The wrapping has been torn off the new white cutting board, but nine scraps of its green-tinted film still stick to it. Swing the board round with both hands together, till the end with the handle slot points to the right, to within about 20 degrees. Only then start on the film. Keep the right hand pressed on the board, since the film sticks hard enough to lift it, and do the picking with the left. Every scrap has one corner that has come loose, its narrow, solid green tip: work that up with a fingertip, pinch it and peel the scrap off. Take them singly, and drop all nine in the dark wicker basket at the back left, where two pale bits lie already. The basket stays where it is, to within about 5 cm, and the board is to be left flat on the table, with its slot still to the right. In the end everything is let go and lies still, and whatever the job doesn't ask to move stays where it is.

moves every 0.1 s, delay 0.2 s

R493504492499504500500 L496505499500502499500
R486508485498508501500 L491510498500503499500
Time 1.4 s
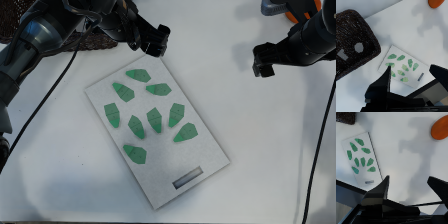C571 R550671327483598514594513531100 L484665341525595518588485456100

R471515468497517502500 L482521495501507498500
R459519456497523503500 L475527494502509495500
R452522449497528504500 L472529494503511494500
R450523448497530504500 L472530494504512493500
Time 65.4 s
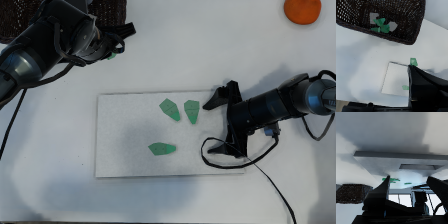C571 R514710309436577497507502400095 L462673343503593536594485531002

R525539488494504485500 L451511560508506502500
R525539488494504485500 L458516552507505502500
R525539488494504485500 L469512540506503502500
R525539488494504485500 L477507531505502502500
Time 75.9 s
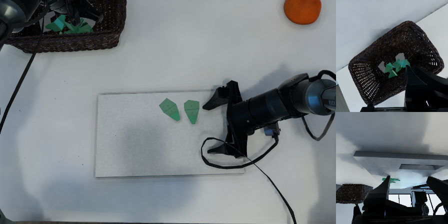C571 R514710309436577497507502400095 L450682371510590543588512453023

R525538488494504485500 L558502438488514509508
R525538488494504485500 L558506435487514510500
R525539488494504485500 L555514435486514510500
R525539488494504485500 L552520436486514510500
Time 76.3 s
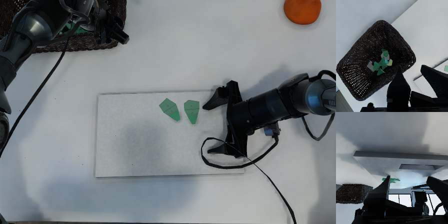C571 R514710309436577497507502400095 L466681357510593534579514441054

R525539488494504485500 L551524438486514509500
R525539488494504485500 L550529438485514509500
R525538488494504485500 L547538440484514509500
R525539488494504485500 L545543443485513509500
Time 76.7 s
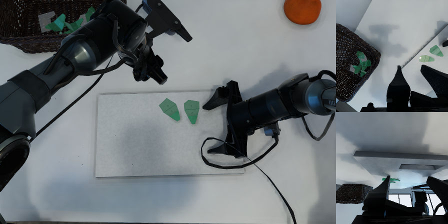C571 R514710309436577497507502400095 L485686337507598521566512426054

R525539488494504485500 L531545459489508506500
R525539488494504485500 L517545475493504504500
R525539488494504485500 L506539488497501502500
R525538488494504485500 L499534493
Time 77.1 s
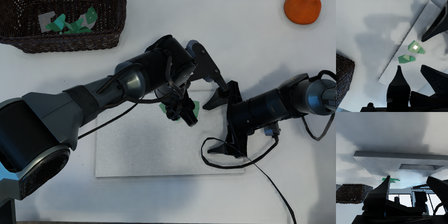C571 R514710309436577497507502400095 L498699321501600507554506416054

R525539488494504485500 L497526494
R525539488494504485500 L496521494
R525538488494504485500 L496514495
R525539488494504485500 L495509494
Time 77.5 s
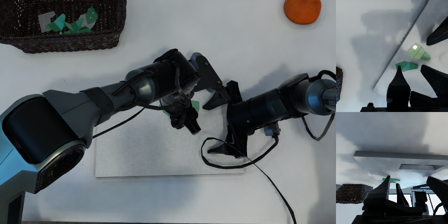C571 R514710309436577497507502400095 L500709320501600506554505416054

R525539488494504485500 L495506494498500503500
R525539488494504485500 L495505494498500503500
R525539488494504485500 L495505494498500503500
R525539488494504485500 L495504495
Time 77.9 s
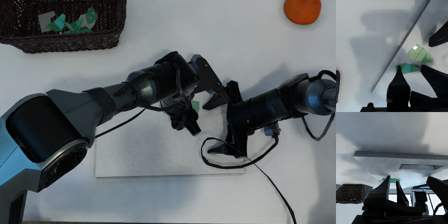C571 R514710309436577497507502400095 L500710320501600506554505416054

R525539488494504485500 L495504495
R525538488494504485500 L496504495
R525539488494504485500 L497503496
R525539488494504485500 L497503496
R525539488494504485500 L497503496
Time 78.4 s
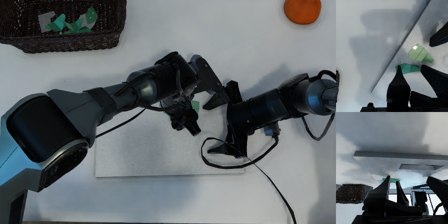C571 R514710309436577497507502400095 L500710320501600506555505417054

R525539488494504485500 L497503496
R525539488494504485500 L497503496
R525539488494504485500 L497501500499501501477
R525539488494504485500 L497499503499501501477
R525539488494504485500 L496496504499500501479
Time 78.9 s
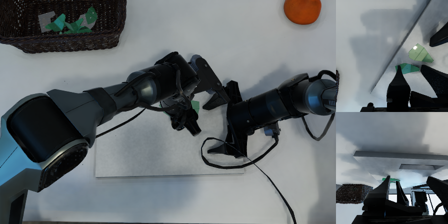C571 R514710309436577497507502400095 L500710319501600506555505417049

R525539488494504485500 L497492505500500500489
R525539488494504485500 L496483506500500500484
R525539488494504485500 L495474508501500501488
R525539488494504485500 L495475509502500501491
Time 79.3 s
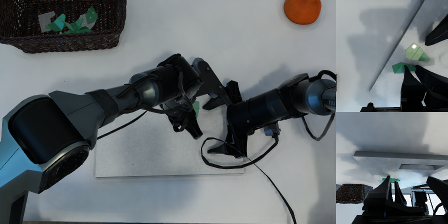C571 R514710309436577497507502400095 L500710317500600504554503416021

R525539488494504485500 L496480510503500499495
R525539488494504485500 L502498511504500497517
R525539488494504485500 L505513510504500496520
R525539488494504485500 L504513509503500497506
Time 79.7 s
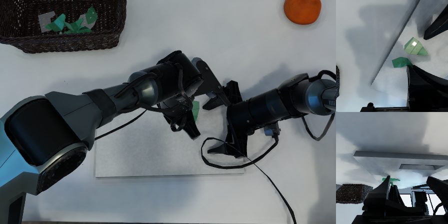C571 R514710309436577497507502400095 L498708316496600502554504416011

R525538488494504485500 L504510509503500497500
R525539488494504485500 L504500510503499497476
R525539488494504485500 L503497510503499497477
R525539488494504485500 L504492508502499497492
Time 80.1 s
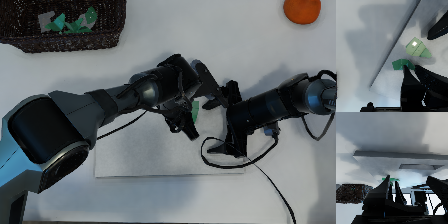C571 R514710309436577497507502400095 L498710317496600503553505416016

R525539488494504485500 L503487509501500497500
R525539488494504485500 L500478513501500497500
R525538488494504485500 L499470517502501496500
R526539488494504485500 L499458517503501496500
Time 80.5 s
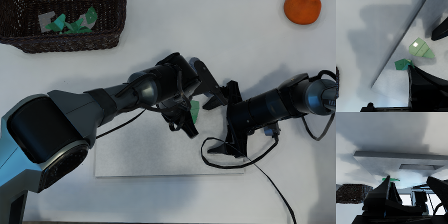C571 R514710309436577497507502400095 L497710318496600504555505416002

R526539488494504485500 L499448517504501496500
R525538488494504485500 L489437525509502495500
R525539487494504485500 L480422531513504494500
R525539487494504485500 L469423544518505493500
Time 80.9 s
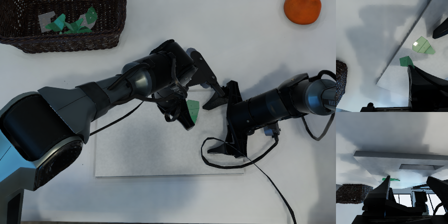C571 R514710309436577497507502400095 L495703321496600503554505416002

R525539488494504485500 L460430551519506494500
R525539488494504485500 L453441556520507495500
R525539488494504485500 L449448559520508495500
R525538488494504485500 L446460562519509496500
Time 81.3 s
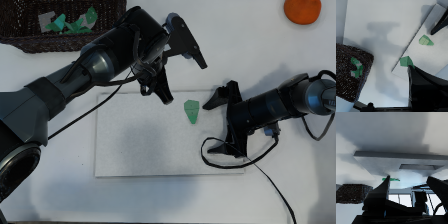C571 R514710309436577497507502400095 L485683332501599516550513414002

R525538488494504485500 L445468565519509496500
R525539488494504485500 L445480565518509497500
R525539488494504485500 L445488565517509497500
R526539488494504485500 L454501557514508498500
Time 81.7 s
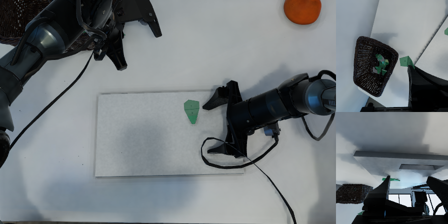C571 R514710309436577497507502400095 L466676350505596529542524412002

R526538488494504485500 L462511549511506499500
R525539488494504485500 L475511537508504499500
R525539487494504485500 L483506530507503498500
R525539487494504485500 L491496522507502498500
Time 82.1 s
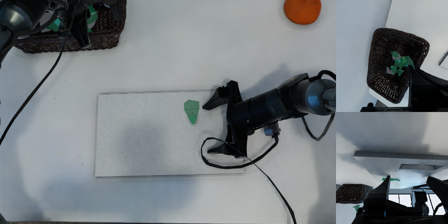C571 R514710309436577497507502400095 L451682364508593535535530411002

R525539488494504485500 L496489518507501498500
R525539488494504485500 L498484515507500498500
R525539488494504485500 L499484514507499498500
R525538488494504485500 L499484513507499498500
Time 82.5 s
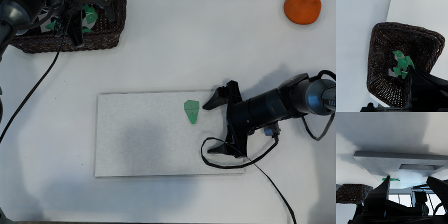C571 R514710309436577497507502400095 L448686368509593535532530410002

R525538488494504485500 L499484513507499498500
R525539488494504485500 L499486511506499498500
R525539488494504485500 L499490507504499499500
R525539488494504485500 L499493503
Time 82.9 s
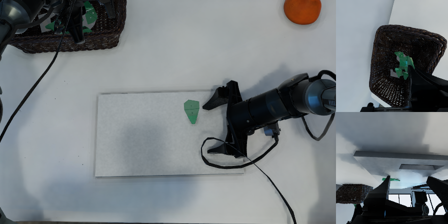C571 R514710309436577497507502400095 L449685370510592538533533411002

R525539488494504485500 L500495501
R525539488494504485500 L500496500
R525538488494504485500 L500497500
R526539488494504485500
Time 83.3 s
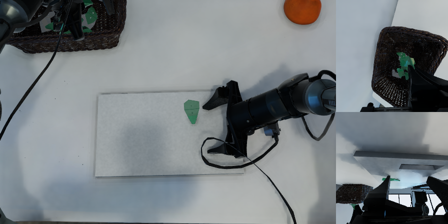C571 R514710309436577497507502400095 L449683371511591540533534412002

R526539488494504485500
R525539488494504485500
R525539487494504485500
R519532491495504488500 L508500494499501500540
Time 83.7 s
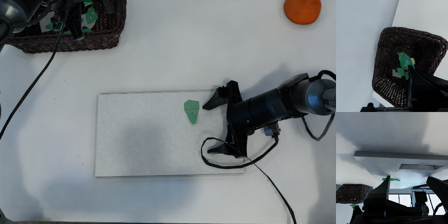C571 R514710309436577497507502400095 L449683371511591540534535412002

R514525495496505490500 L516500487498502501540
R514520497496504492500 L534500471495504501540
R514515499497504493500 L550503456492506502521
R517515499497504494500 L559507446489508503508
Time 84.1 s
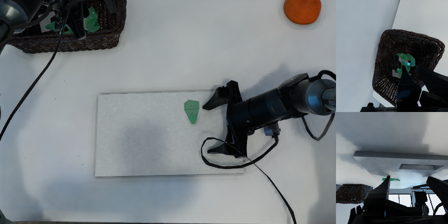C571 R514710309436577497507502400095 L451681370512590541534535413040

R521514500497504495500 L560509443488508504500
R525514500497504495500 L558514443487507504500
R528514500497503494500 L556518443487507504500
R527516498498502493500 L555523444487507504500
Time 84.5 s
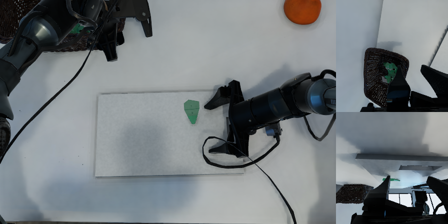C571 R516710310435576497506501400095 L471680354513594533526529408054

R525517497498502493500 L554527444487507503500
R522520496497503492500 L553532444486507504500
R521523494497503491500 L553536444485507504500
R520526493496503489500 L551542446485507504500
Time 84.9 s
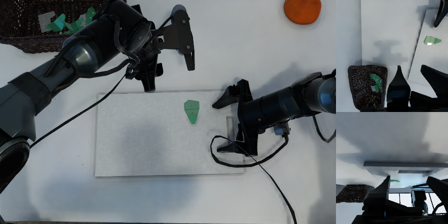C571 R520709310435576496506500400095 L490683337514596523517520404054

R521529492496503488500 L550544450487506502500
R522531491495504488500 L533547464490504502500
R523533490495504487500 L518549478494502502500
R524535489494504486500 L506543490497501501500
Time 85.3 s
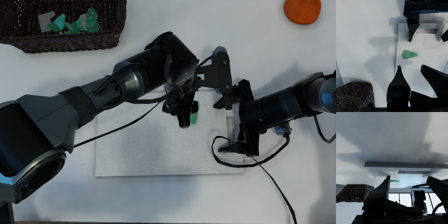C571 R520710310435576497507501400095 L506695321513599509509508401054

R525537488494504485500 L500538493497500502500
R526538487493504485500 L498531493497501502500
R526538487493504485500 L497526493497501502500
R526537487494504485500 L496520492497501502500
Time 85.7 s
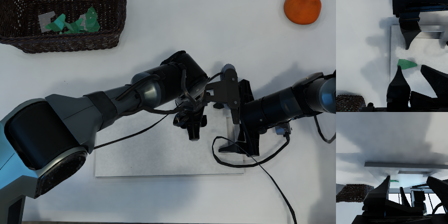C571 R520710310435576497507501400095 L510706319513599507509506401054

R526536488494504485500 L495515492497501502500
R526536488494504485500 L495513492497501503500
R526536488494504485500 L495512493497501503500
R526536488494504485500 L495511493497501503500
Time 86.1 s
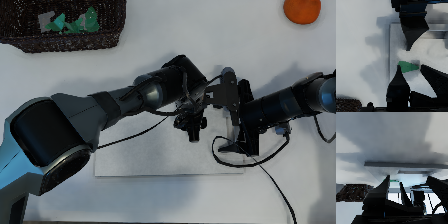C571 R520710310435576497507502400095 L510708319514599507509506401054

R526536488494504485500 L495511493497501503500
R526536488494504485500 L496509493497501502500
R526536488494504485500 L497506495
R526536488494504485500 L498503496
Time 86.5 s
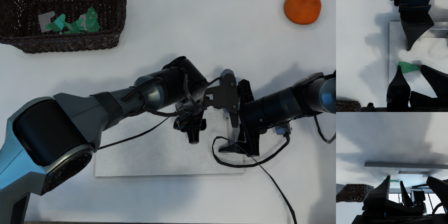C571 R520710310435576497507502400095 L509710318513599506509505400054

R526536488494504485500 L498503496
R526536488494504485500 L500501499499500501477
R526536488494504485500 L502499502499500501477
R526536488494504485500 L502495503500500501479
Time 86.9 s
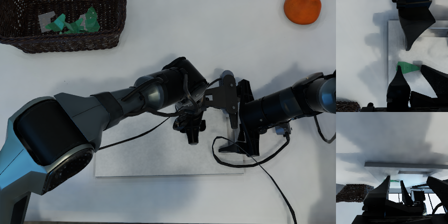C571 R520710310435576497507502400095 L509710318513599505508504400049

R526536488494504485500 L502492505501500501489
R526536488494504485500 L502483506501500500484
R526536488494504485500 L502474508502500499489
R526536488494505485500 L502476509503500499491
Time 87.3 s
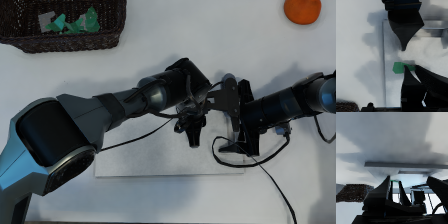C571 R520710310435576497507502400095 L509710315510599502507501400020

R526536488494505485500 L502480509504499498495
R526536488494504485500 L502498508504499498518
R526536488494504485500 L502514507504500498521
R526536488494504485500 L502515507504500498506
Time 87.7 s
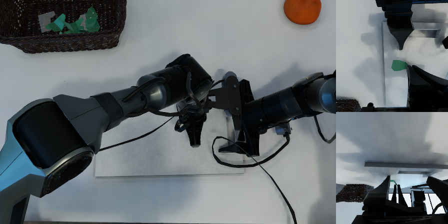C571 R520710310435576497507502400095 L509707315510599501508500400011

R526536488494504485500 L501512506
R526536488494504485500 L500501507502500500476
R526536488494504485500 L500497507502500500477
R526536488494504485500 L500492505501500500492
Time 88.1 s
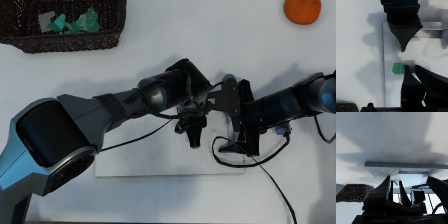C571 R520710310435576497507502400095 L510710316512599504508503400017

R526536488494504485500 L500487504
R526536488494504485500 L500478509
R526536488494504485500 L499470513
R526536488494504485500 L499459513
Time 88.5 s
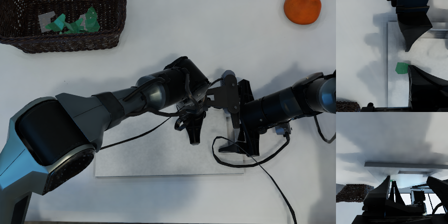C571 R520710310435576497507502400095 L510710317512599505508504400002

R526536488494504485500 L499452511
R526536488494504485500 L485441515505500500500
R526536488494504485500 L473430524510499499500
R526536488494504485500 L461433536514499499500
